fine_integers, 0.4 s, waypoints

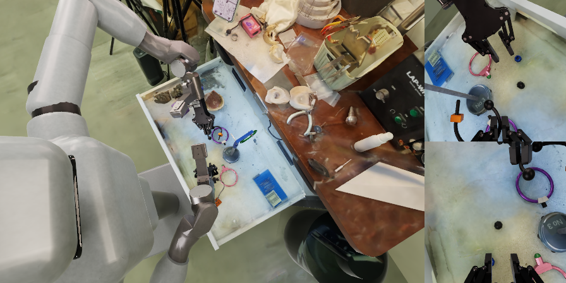R 263 66 63, 17 49 -85, 97 -23 6, 24. L 311 184 101, 0 -79 -62, -78 39 -49, 5. Camera 244 -56 924, 8 23 -97, 94 -34 0
26251,6566,6314,-21645,-17334,-6584,2401,31137,18436,10084,10947,-22745,11065,514

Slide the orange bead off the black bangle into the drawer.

28340,8411,9359,-20540,-13488,-11269,2388,31126,18438,10078,10952,-22753,11073,0
